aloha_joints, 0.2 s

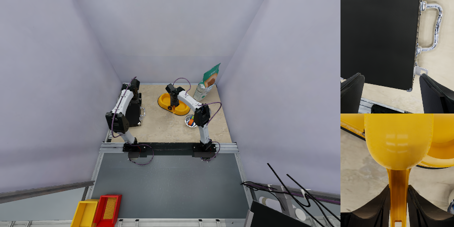R joints 38 120 113 -66 11 36, 361 -42 129, 33 2 -94, 0 -100 -2, 20. L joints -7 98 95 -71 -18 -10, 339 313 186, 29 29 -91, 13 -96 -26, 67. Camera -175 -3 959, 48 0 -88, 0 -100 0
[-0.122, 1.710, 1.651, -1.238, -0.323, -0.166, 0.78, 0.670, 2.098, 1.965, -1.148, 0.186, 0.627, 0.24]

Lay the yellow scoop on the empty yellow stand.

[-0.122, 1.710, 1.651, -1.238, -0.323, -0.166, 0.78, 0.628, 2.377, 2.391, -1.364, 0.256, 0.855, 0.00]
